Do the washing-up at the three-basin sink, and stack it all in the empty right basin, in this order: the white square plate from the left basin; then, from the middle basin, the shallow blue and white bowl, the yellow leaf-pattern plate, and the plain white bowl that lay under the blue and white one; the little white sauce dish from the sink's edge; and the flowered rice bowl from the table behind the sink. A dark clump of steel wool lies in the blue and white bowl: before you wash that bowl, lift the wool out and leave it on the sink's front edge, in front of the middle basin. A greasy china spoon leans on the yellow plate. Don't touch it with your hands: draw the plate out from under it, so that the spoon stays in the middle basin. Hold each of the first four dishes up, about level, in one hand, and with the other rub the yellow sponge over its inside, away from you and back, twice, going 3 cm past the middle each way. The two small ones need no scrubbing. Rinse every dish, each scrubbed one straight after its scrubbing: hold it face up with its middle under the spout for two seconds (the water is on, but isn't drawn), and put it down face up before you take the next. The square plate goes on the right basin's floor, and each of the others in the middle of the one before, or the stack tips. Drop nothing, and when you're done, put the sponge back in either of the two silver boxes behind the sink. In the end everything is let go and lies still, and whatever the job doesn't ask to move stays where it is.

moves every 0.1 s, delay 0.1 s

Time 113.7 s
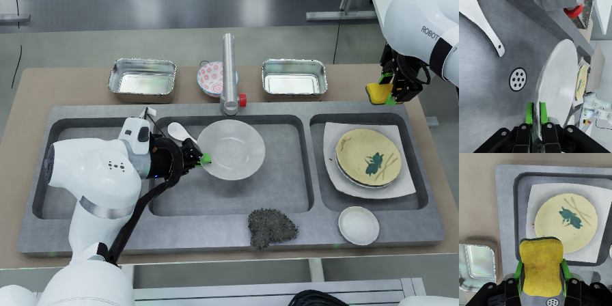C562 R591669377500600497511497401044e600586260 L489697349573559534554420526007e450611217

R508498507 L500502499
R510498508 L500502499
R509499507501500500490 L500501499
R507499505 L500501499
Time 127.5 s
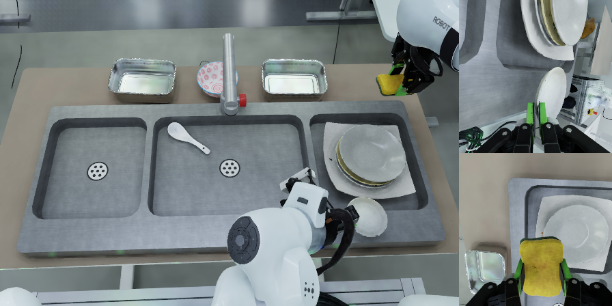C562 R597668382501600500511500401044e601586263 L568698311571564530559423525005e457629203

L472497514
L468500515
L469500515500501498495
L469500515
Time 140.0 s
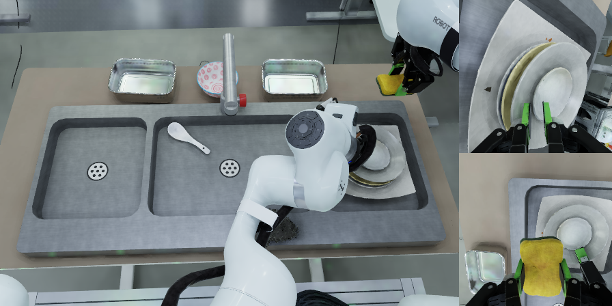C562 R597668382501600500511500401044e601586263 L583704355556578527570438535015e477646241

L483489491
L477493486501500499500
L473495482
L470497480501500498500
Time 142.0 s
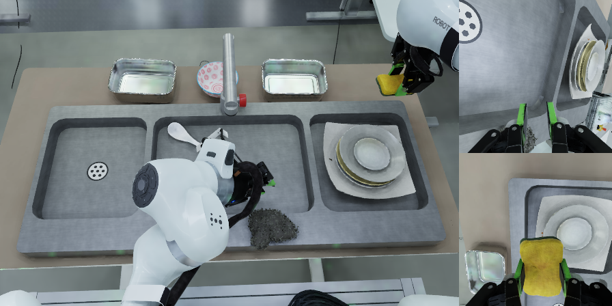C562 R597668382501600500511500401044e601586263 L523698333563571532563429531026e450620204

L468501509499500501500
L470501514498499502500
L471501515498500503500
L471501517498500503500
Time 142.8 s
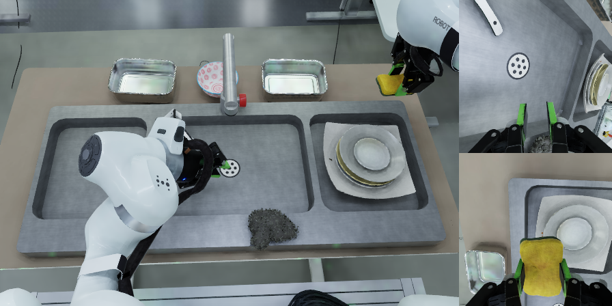C562 R597668382501600500511500401044e601586263 L496698344558575531566434535026e449614211

L472501517498500503500e501489520
L477502522498500503500e503489526
L481501526498500504500
L492502531498500504500
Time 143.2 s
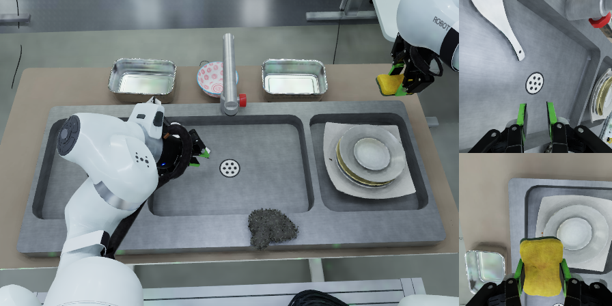C562 R597668382501600500511500401044e601586263 L485698352555578531568437538026e451611219

L496503533498500504500
L498504536498499503500
L497503536498499503500
L498504535498500503500
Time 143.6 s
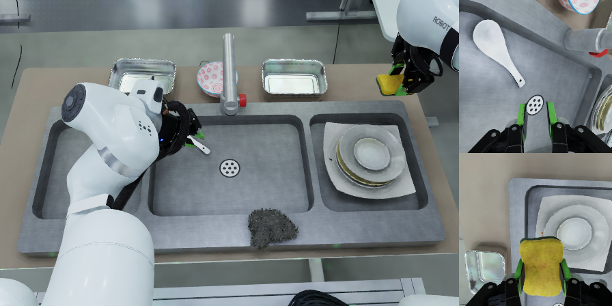C562 R597668382501600500511500401044e601586263 L482699365551581530570441540026e455610233

L498503535497500504500
L498503536497499504500
L498502536498499503500
L498503535498499503500
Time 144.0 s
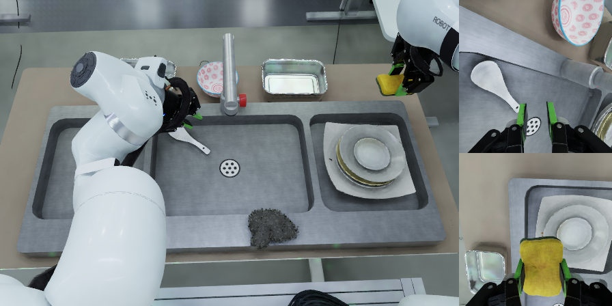C562 R597668382501600500511500401044e601586263 L480699380547584528572446543026e458612247

L497504535498499504500
L498503536498500504500
L499504536498500503500
L501506534498499503500
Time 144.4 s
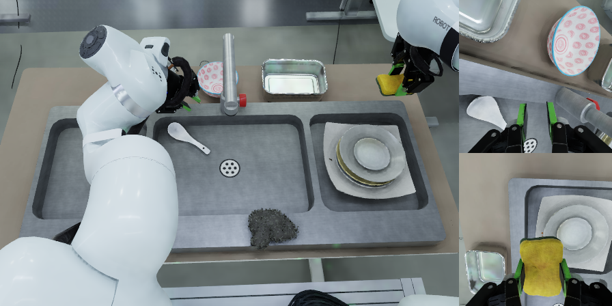C562 R597668382501600500511500401044e601586263 L478701394543587526574450545026e460617260

L503507530498499503500
L505506521
L503505517499500502500
L502503515
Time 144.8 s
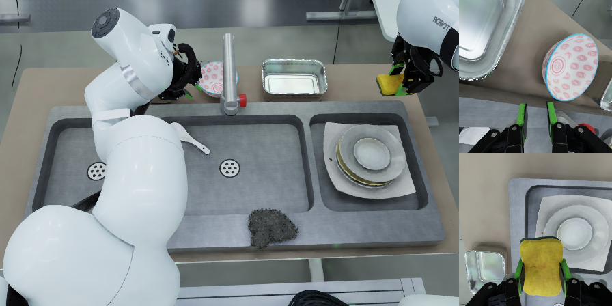C562 R597668382501600500511500401044e601586263 L478703404540588525575453547026e461623271

L503504514
L503504512499500501500
L502503509
L502501507
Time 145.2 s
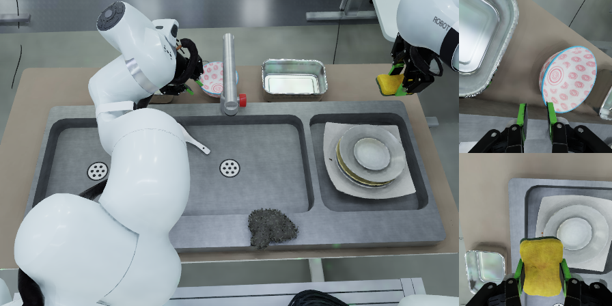C562 R597668382501600500511500401044e601586263 L479705409538589524576455547026e461625275

L501501507500500501500
L502502507
L502503508
L501502507499500501500
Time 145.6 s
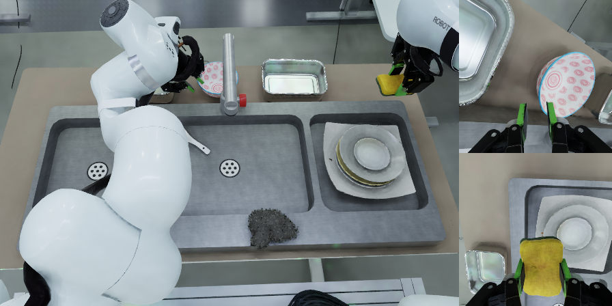C562 R597668382501600500511500401044e601586263 L479705411537590524576455547026e461627278

L501500504
hold
hold
hold
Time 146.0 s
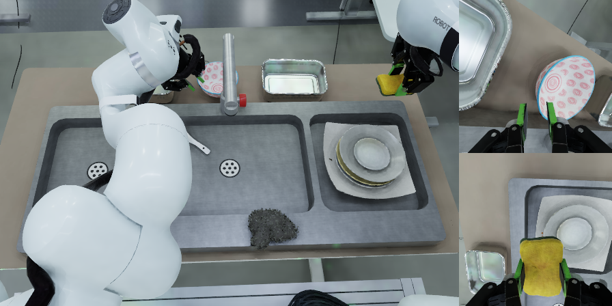C562 R597668382501600500511500401044e601586263 L479706413537590523576456548026e461628279

hold
L501503502
L503506503
L506512505
L508515507
L507515507
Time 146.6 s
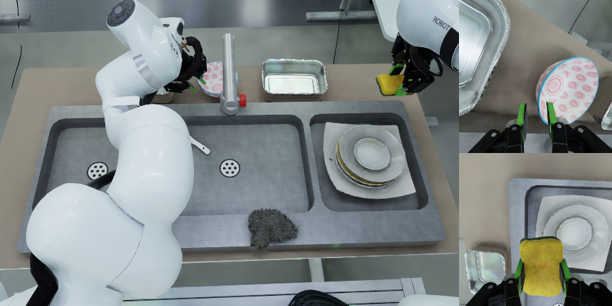C562 R597668382501600500511500401044e601586263 L481709413537590523576457548026e461630280

L506512506
L504507504500499500474
L503504502500499500474
L502502501501500500476
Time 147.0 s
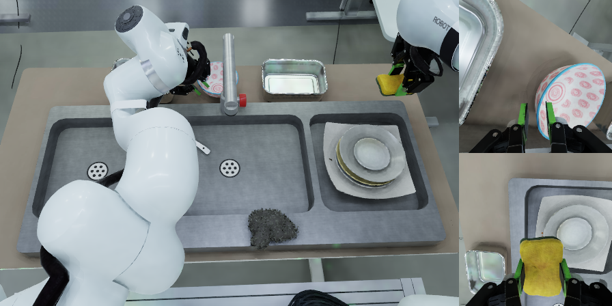C562 R597668382501600500511500401044e601586263 L483714415536590523576457548019e462633282

L501500501501500499486
L500500501500500499494
L500499501500500500494
L500494500500501500494
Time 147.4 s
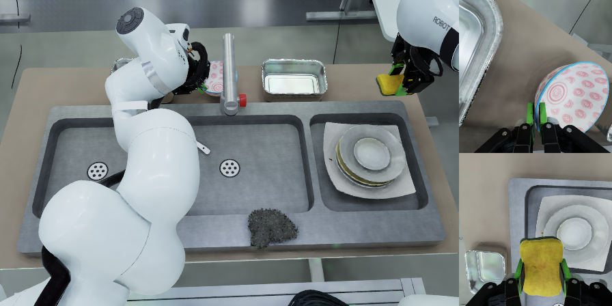C562 R597668382501600500511500401044e601586263 L483714415536590524576456549005e462633282

L500490500
L500479500
L501472500
L497470497
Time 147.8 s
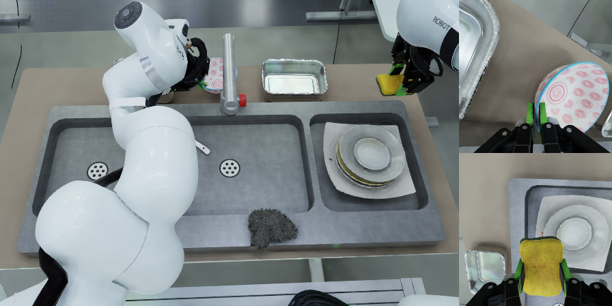C562 R597668382501600500511500401044e601586263 L483709416536590524576456548005e462632282

L493474494
L484484488
L479489483
L474495480
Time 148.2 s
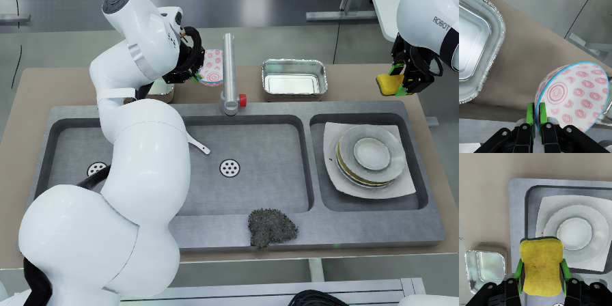C562 R597668382501600500511500401044e601586263 L479701413536590524576457548005e460627278

L473495479
L476496477
L480497474
L488497470
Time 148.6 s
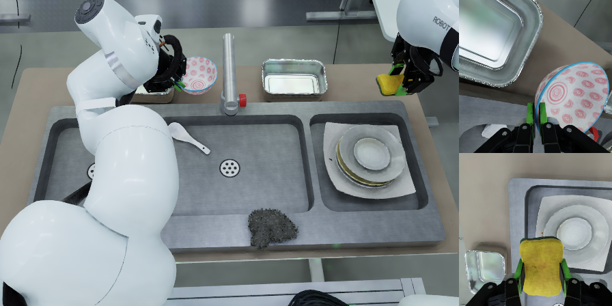C562 R597668382501600500511500401044e601586263 L468699404536590523576457548005e460621271

L493497467
L496497466
L495497465
L498498466
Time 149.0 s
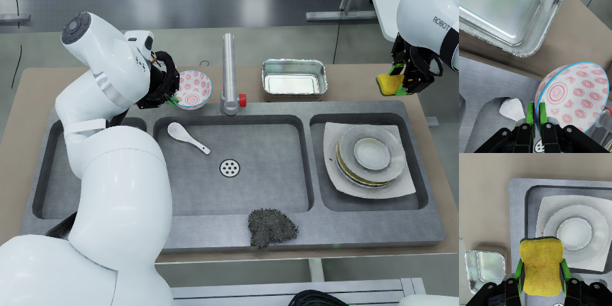C562 R597668382501600500511500401044e601586263 L466699391536590523576457548005e460616259

L501497467500499500494
L510498470
L515498472500497500494
L519498473500497500494
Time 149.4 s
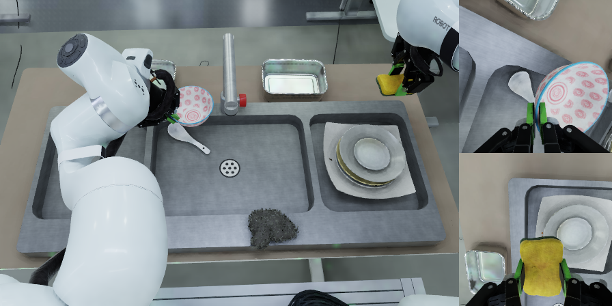C562 R597668382501600500511500401044e601586263 L468699378536590523576457549005e460614246

L520498473501497501494
L521498474500497500494
L521498475500496500494
L521499475500497500494
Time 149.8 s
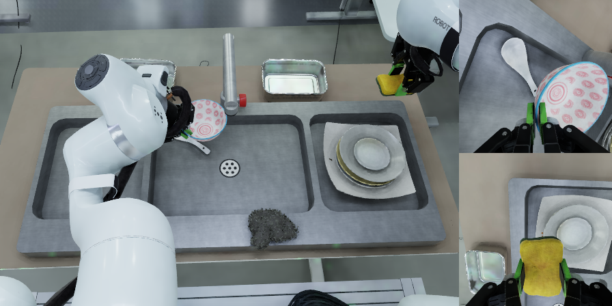C562 R597668382501600500511500401044e601586263 L477699367534591524574458553005e461616233

L521498474500497501494
L521499475500497500494
L517498479500497500494
L511498485
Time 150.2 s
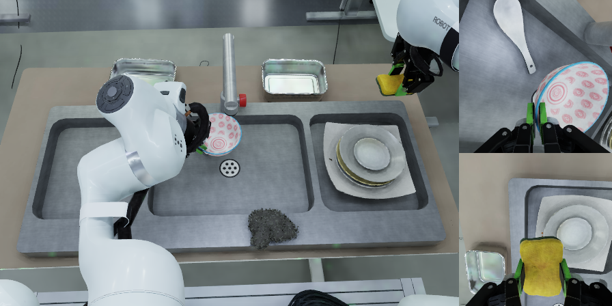C562 R597668382501600500511500401044e601586263 L486699356532591525572459556005e460620222

L509498488500498500494
L508498490
L508499491
L507498492
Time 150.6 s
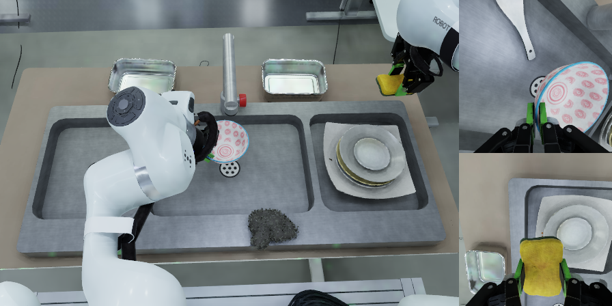C562 R597668382501600500511500401044e601586263 L490699351531591526571460558005e459621217

L505498494500499500494
L503498496
L503499496
L504499495
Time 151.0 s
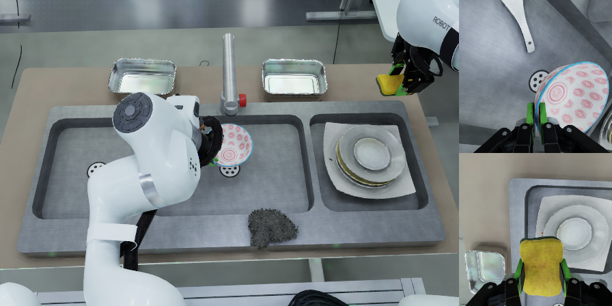C562 R597668382501600500511500401044e601586263 L492699349531592526570460559005e459622214

L505499494500499500494
L503499496
hold
L499498501
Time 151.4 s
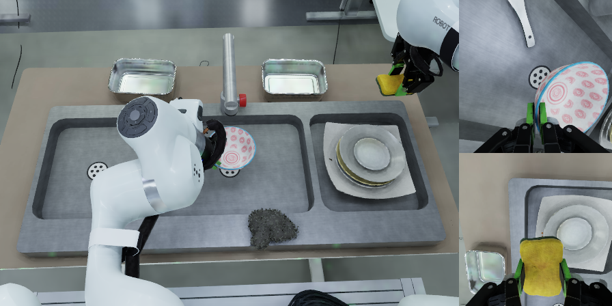C562 R597668382501600500511500401044e601586263 L494699347530592526570460559005e458623213

L500498501
hold
hold
hold
hold
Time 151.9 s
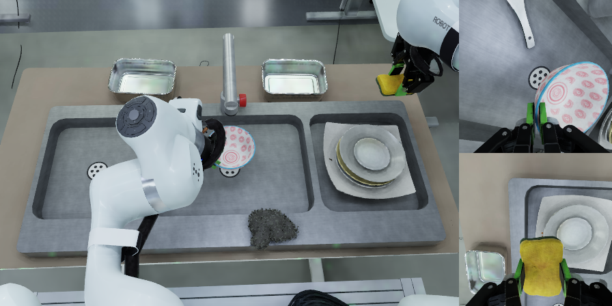C562 R597668382501600500511500401044e601586263 L493698347530592526570460559005e458623213

hold
hold
hold
hold
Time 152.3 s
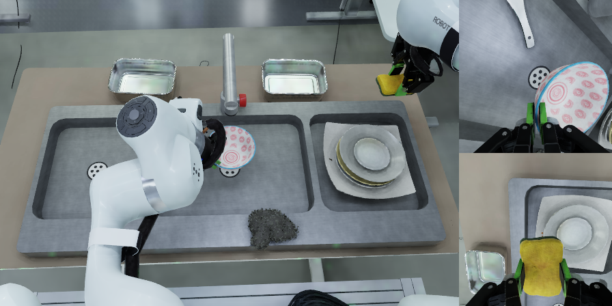C562 R597668382501600500511500401044e601586263 L494698347530592526570460559005e458623213

hold
hold
hold
hold
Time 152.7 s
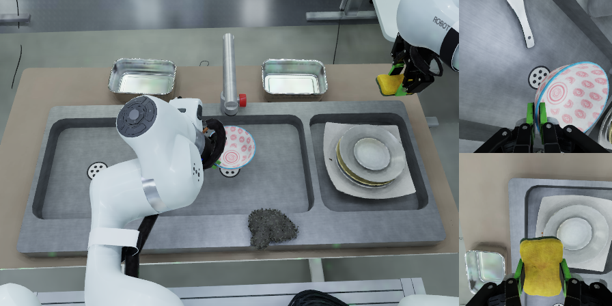C562 R597668382501600500511500401044e601586263 L494698347531592526570460559005e458623213

hold
hold
hold
hold
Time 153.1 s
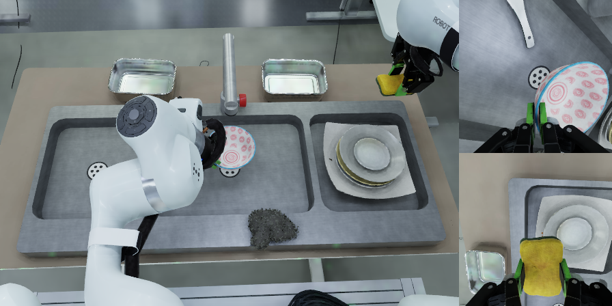C562 R597668382501600500511500401044e601586263 L494698347531592526570460559005e458623212

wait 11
L503500495500499500494
L505500491501498500494
L511501481501496500494
L514501474501494500494
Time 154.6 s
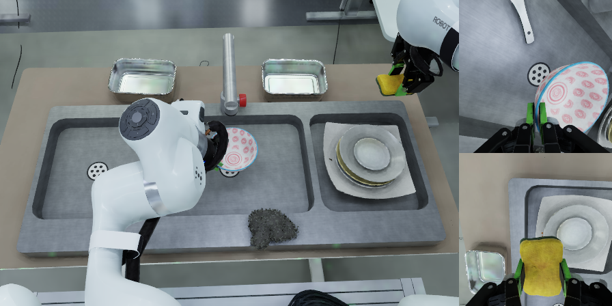C562 R597668382501600500511500401044e601586263 L495698345530592527569460560005e458624210

L517501469501494500494
L517500470502493500494
L518500474502494500494
L520499476502495500494
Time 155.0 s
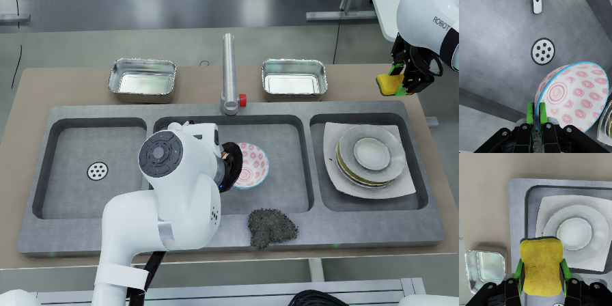C562 R597668382501600500511500401044e601586263 L503699333528591530563459565005e454629199

L525497485
L528495492
L533494498500501501494
L533494499
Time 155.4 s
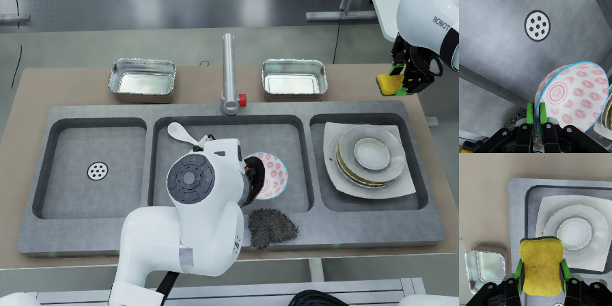C562 R597668382501600500511500401044e601586263 L514697327527591532562458566005e453633195

L535494499500501501494
L534494498500502501494
L534495501
L534495504500501501494
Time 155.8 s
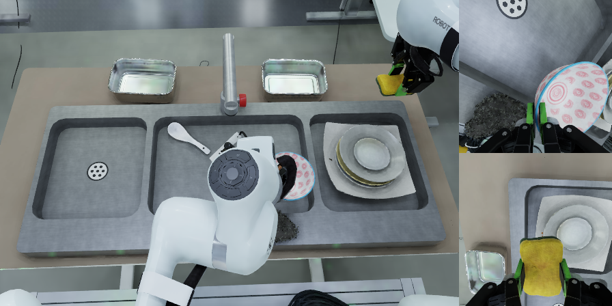C562 R597668382501600500511500401044e601586263 L528694326527591531564459565005e457634200

L534497509500502501494
L533498511
L533498513500501501494
L534497513500502501494
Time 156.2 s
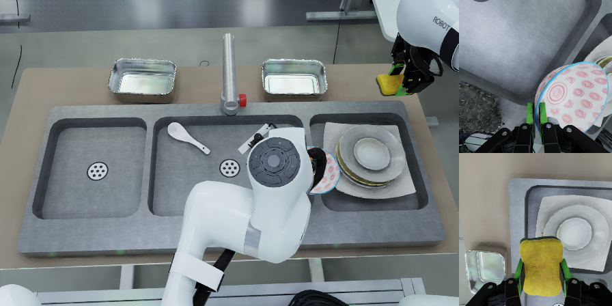C562 R597668382501600500511500401044e601586263 L542692330527591530566459563005e463635208

L535497512
L533498513499502501494
L533499512
L534499513500501501494
